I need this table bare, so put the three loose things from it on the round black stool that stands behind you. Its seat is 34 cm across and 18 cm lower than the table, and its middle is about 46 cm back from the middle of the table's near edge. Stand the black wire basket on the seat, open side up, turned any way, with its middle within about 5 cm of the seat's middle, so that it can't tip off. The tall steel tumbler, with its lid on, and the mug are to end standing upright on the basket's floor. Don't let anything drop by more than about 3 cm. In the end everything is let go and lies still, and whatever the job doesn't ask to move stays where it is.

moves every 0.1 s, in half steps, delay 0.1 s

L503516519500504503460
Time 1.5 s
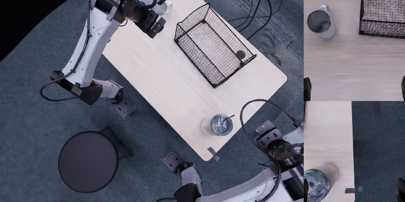C580 R597653250535588532567500426098 L503650351538586535568499427098

L505534536500508506460
R485512498502500496500 L510550550500512508466
R468524497503500489500 L510558556500514508483
R445532490506498483500 L511556554500516506492
R431530487511498479500 L510554553500516503500
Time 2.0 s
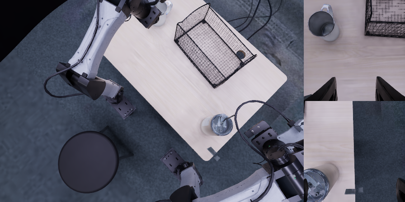C580 R593658250537587533568499427098 L504659360535588533565503424043

R427532482514498479500 L513554553500516500500
R430538482515498481500 L514556552499514499500
R434544484516496482500 L513556550499514496500
R436546485518494484500 L513556550499512496500
R436546485521492484500 L513556550499512493500
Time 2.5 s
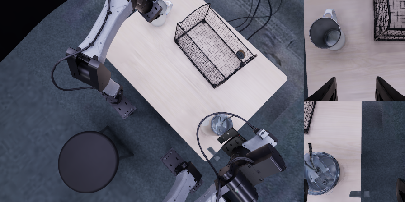C580 R579666247546577543572496431098 L506669371536587532561504421043

R437548487521490484500 L516556550500512492500
R445546490522490486500 L513554545501510489500
R455540492522490488500 L512548537501510489500
R465534494517492492500 L510538529499508490500
R479520498513496496500 L508524517498508491500
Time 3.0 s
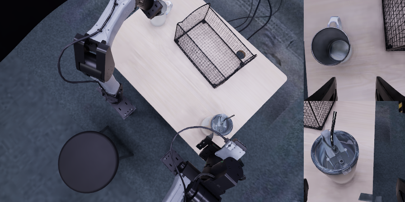C580 R566675245549565559578497438098 L508680382541585533558503419043

R484514501513496496500 L508520515498506491500
R487514501513496496500 L509518516500506492500
R483516502513494496500 L506520516500504492500
R484512503513492496500 L505522512499504493500
R484510503511494498500 L505518512499504493500
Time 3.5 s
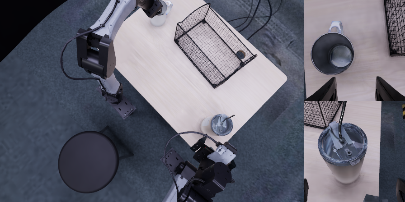C580 R563680244548559565581498442098 L509684386544583533557502418043

R484510503510492496500 L505516512499504493500
R487510504510494496500 L505516512499504493500
R490510501510496496500 L505518512499504493500
R494504503509498498500 L504514507497504494500
R499500501507500499500 L503510503499504496500
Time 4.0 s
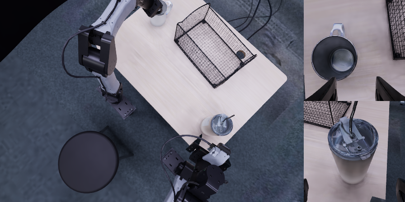C580 R560682244545555570584499446098 L510686388546582533557501418043

L501506501
L501504501
hold
R500498503
hold
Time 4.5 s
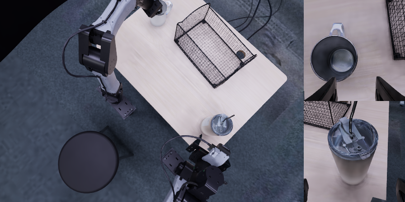C580 R560682244546553571584500445098 L510687388547582533556501417043

hold
hold
hold
hold
hold
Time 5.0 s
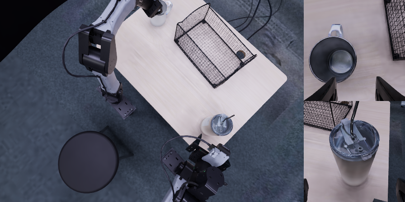C580 R560682245545553572584500446098 L510687388548582532555500417043

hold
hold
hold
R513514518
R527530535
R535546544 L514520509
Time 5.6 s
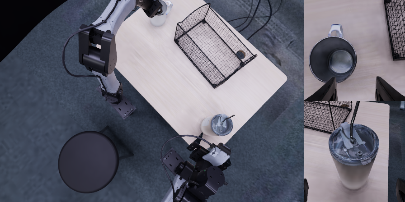C580 R562682248547549573584500446098 L510687388548582532555500417043

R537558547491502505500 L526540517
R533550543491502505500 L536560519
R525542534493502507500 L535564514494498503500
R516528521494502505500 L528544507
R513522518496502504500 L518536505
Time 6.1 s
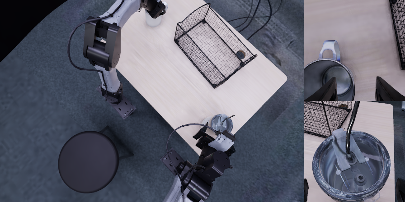C580 R569690257546551572584500446098 L515697393549581531555499416043

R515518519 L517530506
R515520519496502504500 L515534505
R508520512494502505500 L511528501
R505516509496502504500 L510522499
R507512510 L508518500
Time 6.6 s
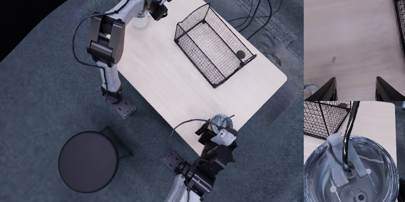C580 R571692260546551572584500446098 L517702395549581532555499417043

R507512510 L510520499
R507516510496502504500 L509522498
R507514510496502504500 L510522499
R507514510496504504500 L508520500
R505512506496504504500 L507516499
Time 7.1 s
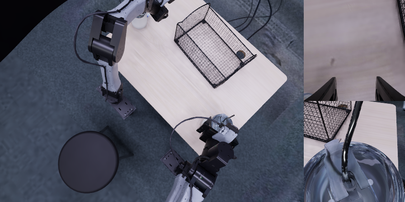C580 R573693263546551573585500447098 L518705395549581532555499417043

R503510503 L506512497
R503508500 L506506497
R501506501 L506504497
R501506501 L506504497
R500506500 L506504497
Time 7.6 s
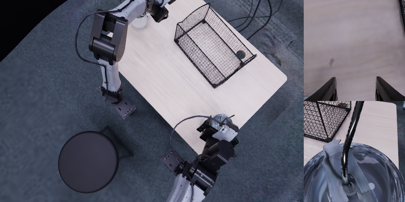C580 R573693263546552572584499447098 L518707395549581532555499417043

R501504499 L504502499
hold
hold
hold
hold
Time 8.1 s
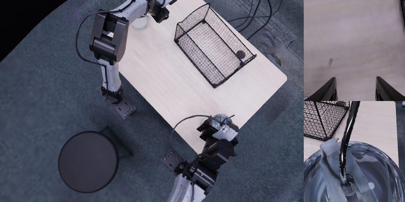C580 R573694263546553571583500445098 L519707395548582532556500417043

hold
L485482492503500506500
L471464486504498513500
L454446482505496514500
L447420489514496512500
L442406496518494505500
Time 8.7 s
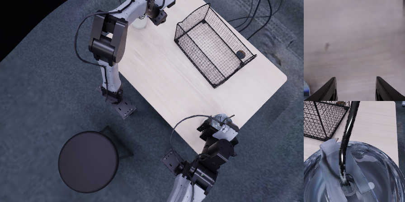C580 R573694263546553571583500445098 L514706390540587528558500418043

L434412498517492504500
L425424498513490499500
L424434491509490498500
L447452492509494498500
L457458488507496493500
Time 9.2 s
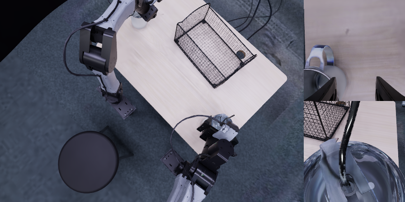C580 R573694263546553571583500445098 L501695390536586536564505424043

L460462485506496492500
L456460484505494490500
L471462486505498490500
L479466486505500490500
L481470485503500489500
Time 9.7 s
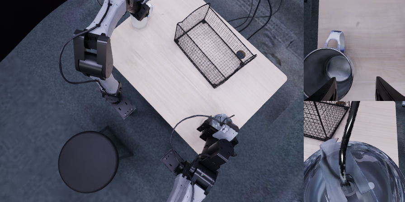C580 R573694263546553571583500445098 L494692388536585538568503427043

L478470485503500489500
L479468486505500490500
L482468486505500490500
L485470487505500490500
L485472487505500490500
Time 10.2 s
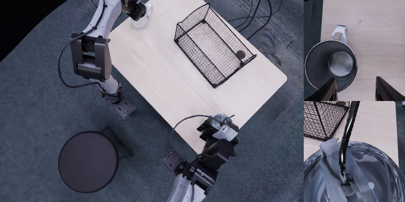C580 R573694263546553571583500445098 L490690388538584539571501429043

L488474487506502492500
L491476487505502493500
L495476488506504495500
L498476491506504495500
L498478491506504495500
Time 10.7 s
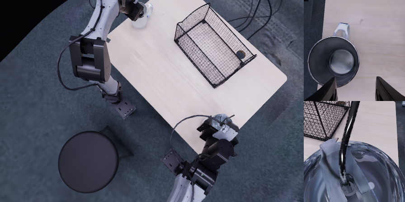C580 R573694263546553571583500445098 L489690387539583539571499430043

L498478491506504495500
L498478491506502495500
L499480493504502496500
L500488494
hold
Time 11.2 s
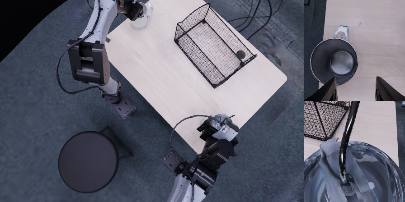C580 R573694263546553571583500445098 L488687386541582540571499429043

hold
hold
hold
L509520510
L520540522
L530562527
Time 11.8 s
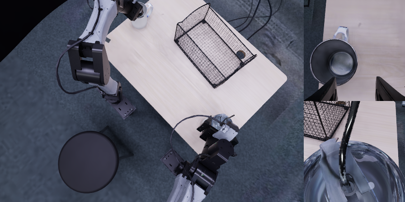C580 R573694263546553571583500445098 L489687387542581542570500429043

L533580524491498502500
L523570514490498504500
L516562512493496504500
L512554513496496504500
L512556511493496504500
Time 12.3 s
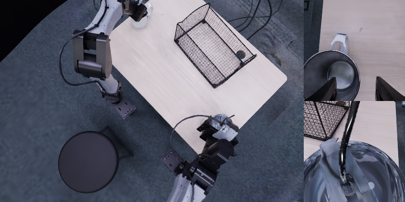C580 R573694263546553571583500445098 L493695391543579542569501428043

L510548505491496505500
L507542505493496504500
L508538506496496504500
L505542506496496504500
L507546505494496505500
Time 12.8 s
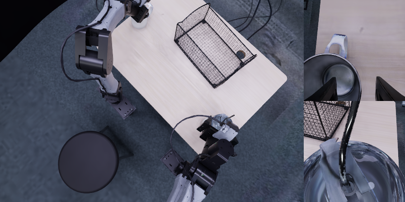C580 R573694263546553571583500445098 L495700393543580542570500428043

L507544505494496505500
L507544505493496504500
L506538503493496504500
L504532502494496505500
L503528500496496504500
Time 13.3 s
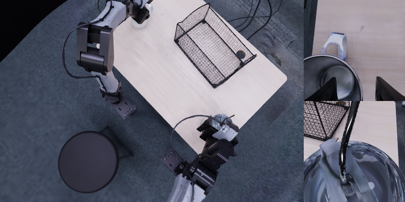C580 R573694263546553571583500445098 L495704393543580542570500428043

L503526500496496504500
L503526500496496504500
L503522500496496504500
L501520499496498504500
L500514500
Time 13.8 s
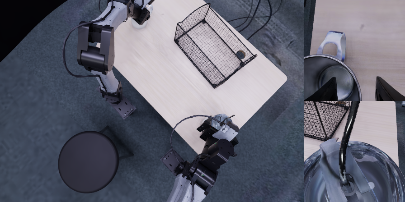C580 R573694263546553571583500445098 L496706393542581541570500429043

L499506501
hold
hold
hold
L503500500500500500460
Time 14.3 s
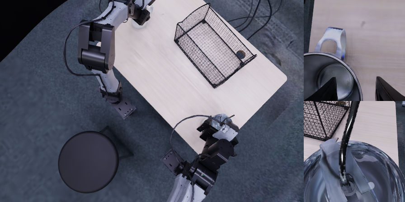C580 R573694263546553571583500445098 L495707393541582541571500429043

L503500500500500500460
L501500501500500500483
L501500499499500499491
L501500499499500499491
L501500499499502499491
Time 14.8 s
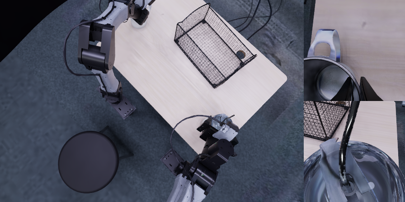C580 R573694263546553571583500445098 L495707394540582541571501430010

L503472497
L503446497
L521402505503510497491
L541360522510520496491
L573338536519534491491
L593344537520544490491
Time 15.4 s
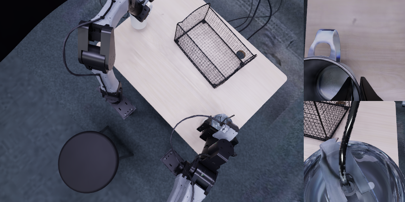C580 R573694263546553571583500445098 L498697391540586532568496427010

L592380522515544492491
L586402511512540492491
L578410505512532492491
L575410502513528491491
L574412495512524492491
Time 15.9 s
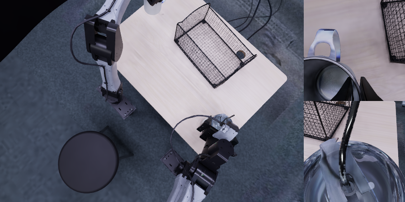C580 R573694263546553571583500445098 L515677394548585523549496413010

L574416490512520492491
L573422485512516492491
L572426481509512492491
L569430475507504493491
L567436472507500493491
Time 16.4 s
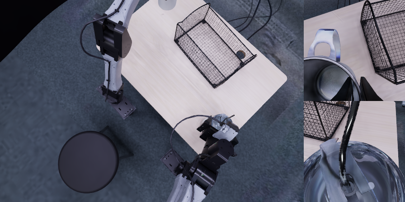C580 R573694263546553571583500445098 L529667389552584519539497408010

L564440466507494496491
L560444465507488496491
L557450462507482496491
L554456459506478497491
L552456459506474497491
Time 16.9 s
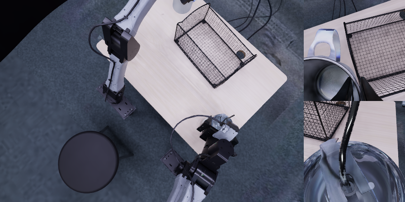C580 R573694263546553571583500445098 L545661378551584520541498409010

L552452459509470495491
L549462459506468495491
L549466461506464495491
L553472469509460495491
L554480473509456495491
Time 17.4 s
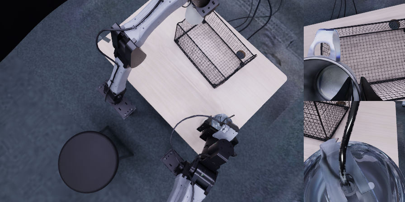C580 R573694263546553571583500445098 L559659366547584527552498415010

L552502486507452496491
L547516495507450496491
L535526514509452495491
L524522527510456493491
L508520530509462495491
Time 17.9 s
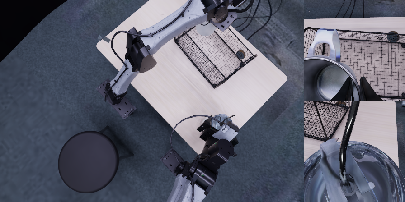C580 R573694263546553571583500445098 L571666361540583538570499429010

L497514524507474499491
L495516524506480500491
L498512521507484499491
L499512520507486499491
L496512517506488500491
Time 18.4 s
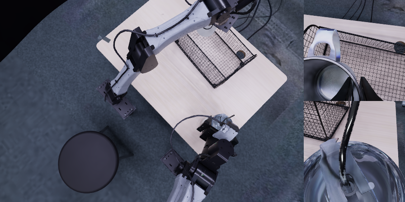C580 R573694263546553571583500445098 L572671364536583543578499438010

L496508517506490500491
L498508518506490500491
L498508518507490502491
L498508518507490502491
L495504515507492502491
